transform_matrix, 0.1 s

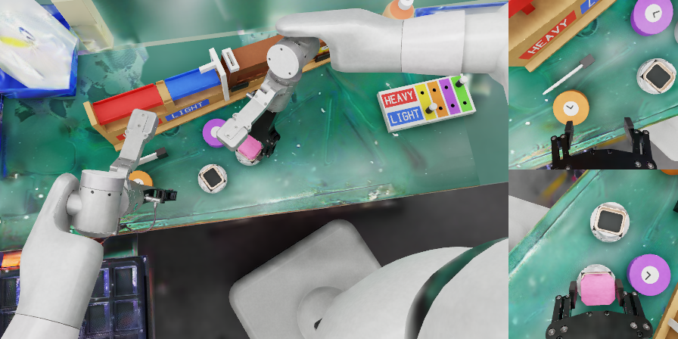R 416 -8 46, -17 44 -88, 94 35 0, 52. L 435 214 77, 19 -17 -97, -68 -74 0, 70. Camera 192 124 948, 19 -12 -97, -53 -85 0
right matrix: -0.308 0.936 -0.171 0.416 0.823 0.352 0.445 -0.008 0.476 -0.004 -0.879 0.046; gripper: 0.052
left matrix: 0.712 -0.676 0.189 0.435 -0.654 -0.736 -0.173 0.214 0.256 0.000 -0.967 0.077; gripper: 0.070

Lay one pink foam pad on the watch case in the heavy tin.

right matrix: -0.308 0.936 -0.170 0.417 0.823 0.352 0.445 -0.007 0.477 -0.003 -0.879 0.050; gripper: 0.035
left matrix: 0.711 -0.677 0.190 0.435 -0.655 -0.736 -0.173 0.214 0.257 -0.002 -0.966 0.077; gripper: 0.071
